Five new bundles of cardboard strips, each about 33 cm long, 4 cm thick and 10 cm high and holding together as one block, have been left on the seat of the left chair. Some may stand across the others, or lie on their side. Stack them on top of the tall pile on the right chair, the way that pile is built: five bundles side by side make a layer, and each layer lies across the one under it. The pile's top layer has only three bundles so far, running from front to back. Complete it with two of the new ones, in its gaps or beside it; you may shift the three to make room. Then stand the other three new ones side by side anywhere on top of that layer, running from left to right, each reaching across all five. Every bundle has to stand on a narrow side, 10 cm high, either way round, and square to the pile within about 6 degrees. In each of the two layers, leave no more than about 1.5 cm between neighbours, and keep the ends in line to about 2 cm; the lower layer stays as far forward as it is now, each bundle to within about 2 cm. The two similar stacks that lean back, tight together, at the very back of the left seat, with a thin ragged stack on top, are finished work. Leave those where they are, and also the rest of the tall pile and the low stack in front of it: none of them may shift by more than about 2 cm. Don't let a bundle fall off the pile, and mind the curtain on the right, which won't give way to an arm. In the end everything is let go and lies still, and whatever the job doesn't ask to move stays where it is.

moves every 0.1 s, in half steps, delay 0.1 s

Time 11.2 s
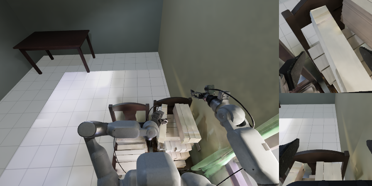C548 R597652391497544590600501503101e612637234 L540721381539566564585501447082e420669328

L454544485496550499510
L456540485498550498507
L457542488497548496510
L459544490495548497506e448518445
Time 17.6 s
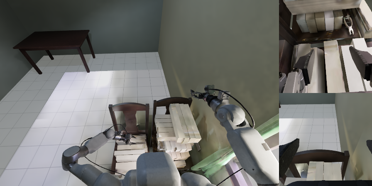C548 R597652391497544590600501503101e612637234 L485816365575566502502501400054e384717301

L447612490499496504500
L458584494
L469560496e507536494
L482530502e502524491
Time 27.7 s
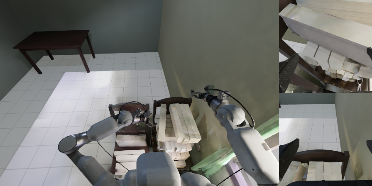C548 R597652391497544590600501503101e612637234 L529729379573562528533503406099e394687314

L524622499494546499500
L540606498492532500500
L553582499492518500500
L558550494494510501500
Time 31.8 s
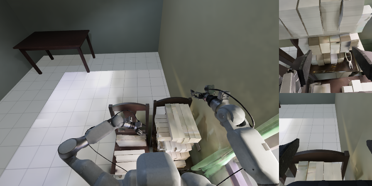C548 R597652391497544590600501503101e612637234 L511763368577563502502501400061e387697306

L428616466e472554451
L430620467496498503500e476556454
L433618471
L431618473498496502500
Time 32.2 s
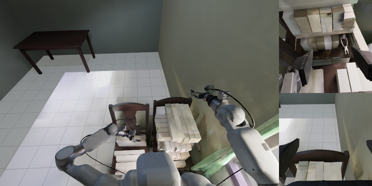C548 R597652391497544590600501503101e612637234 L498786361577564502502501400059e382706298

L427624474
L429622472
L426624470499498504500e495544476
L425624471499498504500e498548478
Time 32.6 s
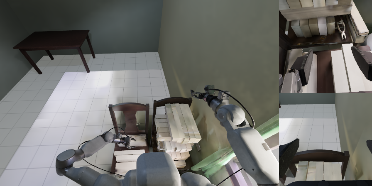C548 R597652391497544590600501503101e612637234 L485810355576565502502501400059e380712294

L429616474
L430612478499496504500
L447586482
L461562488
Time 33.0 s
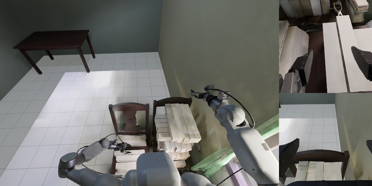C548 R597652391497544590600501503101e612637234 L473832349575566502503500400059e381720292

L479530498
L488512500e498510492
L495502503e498506490
L493500504
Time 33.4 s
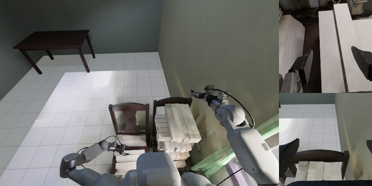C548 R597652391497544590600501503101e612637234 L470837348575566502503500400059e381723292

L490502502
L491502504
L495500503
L496500503
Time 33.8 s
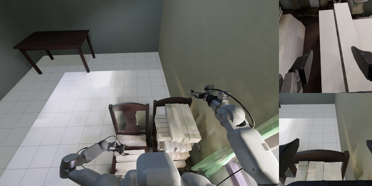C548 R597652391497544590600501503101e612637234 L470837348575567502503500400059e381723292

hold
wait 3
L499522504
L498544509498500502500
L500556508
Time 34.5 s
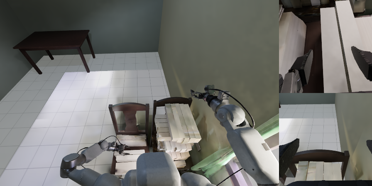C548 R597652391497544590600501503101e612637234 L469840349574567503503500400059e382724293

L499558506500500502500
L498548500
L499538496
L502532498
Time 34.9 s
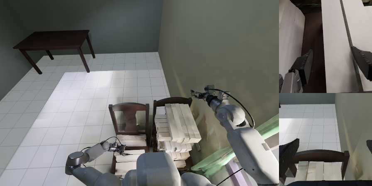C548 R597652391497544590600501503101e612637234 L468849351573568503503501400059e386730297

L504530497
L501522485498500502483e503518493
L500500500500500500500
L500500500500500500505
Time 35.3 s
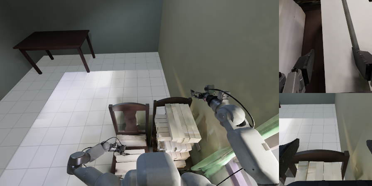C548 R597652391497544590600501503101e612637234 L469852351573568503503501400050e387732297

L500494508502500500513
L501498504502500500511
hold
hold
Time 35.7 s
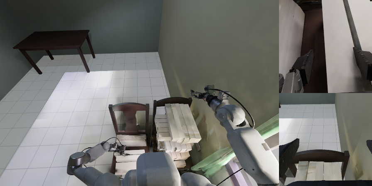C548 R597652391497544590600501503101e612637234 L469852351573568503503502400058e387732297

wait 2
L500502500
L500506500498500500500
L500510500
L500512500
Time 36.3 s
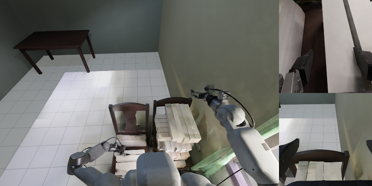C548 R597652391497544590600501503101e612637234 L469852352574568503503502400058e387733297

L500510498
L501506496
L501504496
L501504496
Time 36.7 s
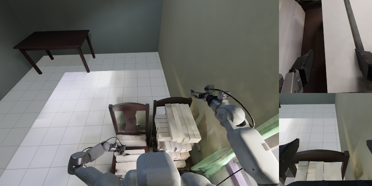C548 R597652391497544590600501503101e612637234 L469853352573568503503501400059e387733298

L501504496
L502504498
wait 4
L502500489498500500483
L502500479498500500483
L501498484500500500460
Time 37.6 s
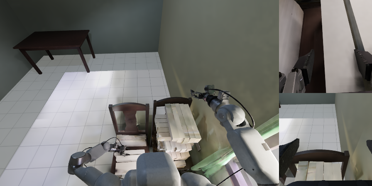C548 R597652391497544590600501503101e612637234 L469854350573568503503500400050e387733298

L500498492500500500460
L500498500500500500464
L500496502500500500464
L500496502500498500464
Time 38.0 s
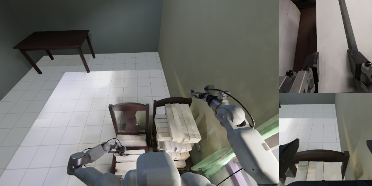C548 R597652391497544590600501503101e612637234 L469854349573568502503500400037e386733296

L500474502
L501450504
L502408510
L512374518503502495490
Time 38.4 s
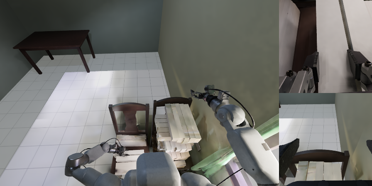C548 R597652391497544590600501503101e612637234 L467850347571570502504498400036e384729294

L512352528505502493490e467450448
L511346533507502494490e470456443
L506346538507500494490
L504346538505500495490
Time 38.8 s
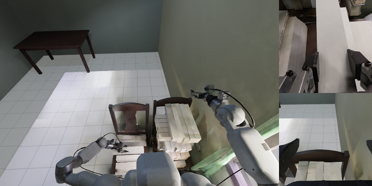C548 R597652391497544590600501503101e612637234 L466825350572570501503498400036e378720285

L499348545505500497490
L496348550507500496490
L504348550507500494490
L510350547505502495490e498494492
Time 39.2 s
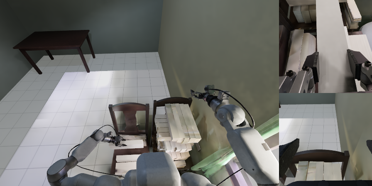C548 R597652391497544590600501503101e612637234 L465798356572569501504498400036e376712279

L517350545505502497490e500500502
L524350546507500494490
L537348539507502494490
L542350536507502494490
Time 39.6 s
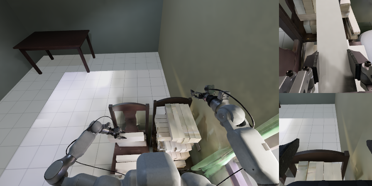C548 R597652391497544590600501503101e612637234 L467772363573568501504497400036e376711280

L550350535507502494490
L552354532505502495490
L557356531505502495490
L559356531507502493490e522486559
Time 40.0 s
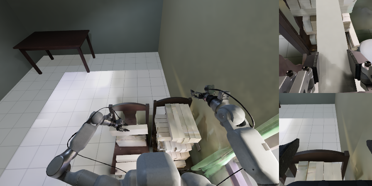C548 R597652391497544590600501503101e612637234 L476746369574567501504497400036e378708289

L569362527507502493490e527478564
L575364526505500495490
L585374525505502497490
L593380524505502495490
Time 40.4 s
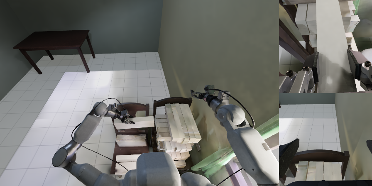C548 R597652391497544590600501503101e612637234 L489723374575566502504498400036e384702301

L607394523505502495490
L610408520
L616430519505500503490e564378542
L620442518e574386540
